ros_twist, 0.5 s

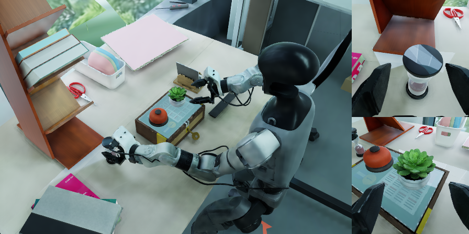R 330 -56 135, 81 48 -35, 51 -86 0, 80. L 436 273 95, 93 9 -35, 9 -100 0, 67. Camera -129 679 1012, 38 -52 -76, -81 -59 0

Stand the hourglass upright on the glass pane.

right_twist: {linear: {x: 0.000, y: 0.000, z: 0.000}, angular: {x: 0.00, y: 0.00, z: 0.00}}
right_gripper: {position: 0.081}
left_twist: {linear: {x: 0.009, y: 0.001, z: -0.004}, angular: {x: 0.01, y: -0.01, z: 0.02}}
left_gripper: {position: 0.066}
